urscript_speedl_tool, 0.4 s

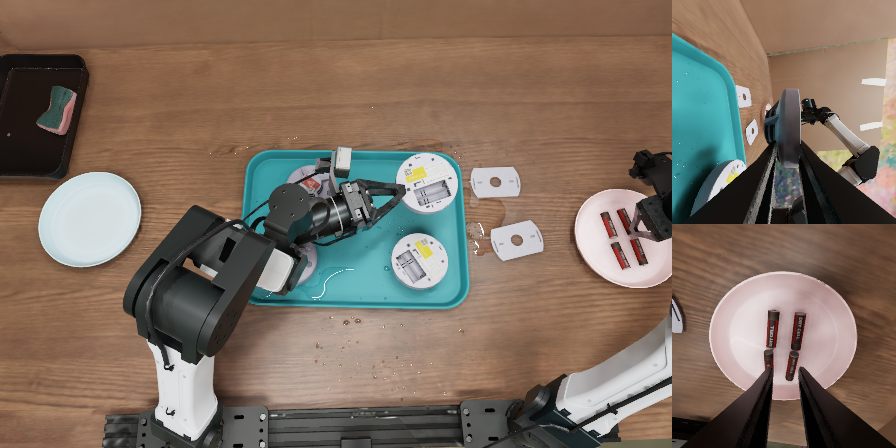R 511 743 250, 0 100 -2, 95 1 30, 27. L 90 674 284, 94 1 33, 5 -99 -11, 22. Camera 809, -1 94 33, 100 1 0

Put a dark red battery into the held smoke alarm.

speedl(in_tool([-0.012, 0.030, 0.015, -0.03, -0.19, 0.19]), a=5) # right
rq_move(182) # right
speedl(in_tool([0.000, 0.000, 0.000, 0.00, 0.00, 0.00]), a=5) # left
rq_move(255) # left
